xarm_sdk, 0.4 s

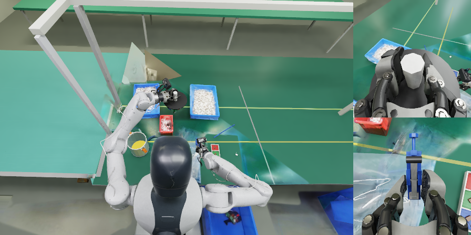R 418 -219 184, 74 30 -60, 28 -95 -12, 24. L 608 -36 593, 41 -89 -21, -91 -42 0, 27. Camera -108 -20 1408, 55 -1 -84, 2 -100 2
right.set_servo_cartesian([418.0, -218.9, 183.9, -168.9, -52.1, 7.8])
right.set_gripper_position(171)
left.set_servo_cartesian([608.2, -35.6, 593.2, 179.9, -78.0, -65.0])
left.set_gripper_position(187)

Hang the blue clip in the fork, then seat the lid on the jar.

right.set_servo_cartesian([438.5, -173.2, 253.7, -159.7, -67.7, 5.3])
right.set_gripper_position(0)
left.set_servo_cartesian([608.1, -35.6, 593.0, 179.8, -78.1, -64.9])
left.set_gripper_position(0)
